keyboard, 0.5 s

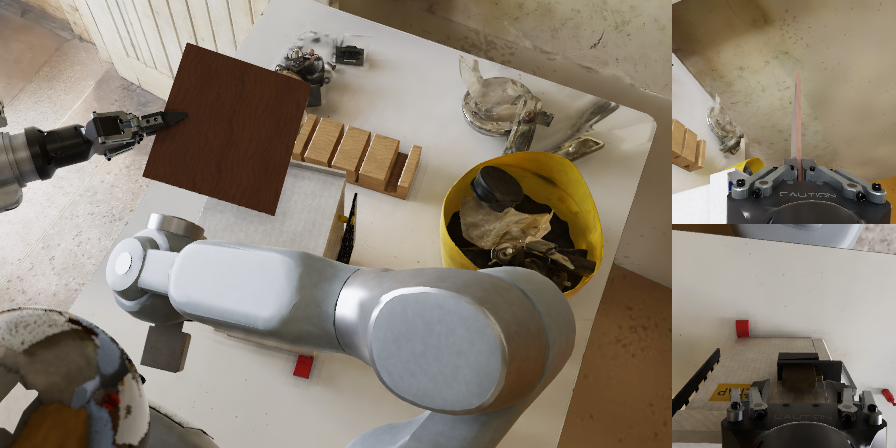R -152 948 355, 6 96 26, -97 0 25, 63. L -204 787 560, 92 10 37, 22 -94 -28, 5. Camera 1156, 0 89 46, 100 0 0

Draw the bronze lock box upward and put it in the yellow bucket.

R> a1 f7 w1 x53 L> d27 r26 w48 i6 q3 j9 x5
